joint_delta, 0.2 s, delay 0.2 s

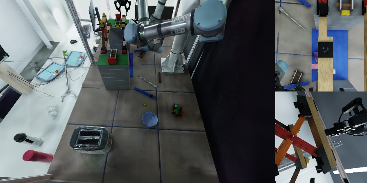R joints 19 -42 74 63 35 -116, 501 -102 453, 76 18 62, -53 -39 76, 48. L joints -58 -179 -83 -38 -126 223, 552 4 566, 2 2 -100, 100 7 2, 44. Camera 384 1118 1019, 2 -57 -82, -100 -5 1

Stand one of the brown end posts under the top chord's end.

R500500500500500500501 L503503491496508471501
